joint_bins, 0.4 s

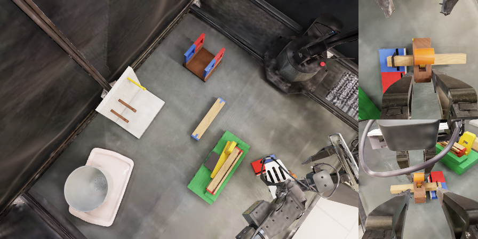R joints 69 16 35 -68 76 142, -203 -180 98, 46 79 -41, 86 -51 -1, 36. L joints -15 42 -26 -4 55 15, -167 -108 40, -15 -28 -95, -87 49 -1, 24. Camera 97 35 766, 12 -14 -98, -77 -64 0

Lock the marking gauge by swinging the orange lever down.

128 126 132 128 127 130 142 128 128 128 128 128 128 0
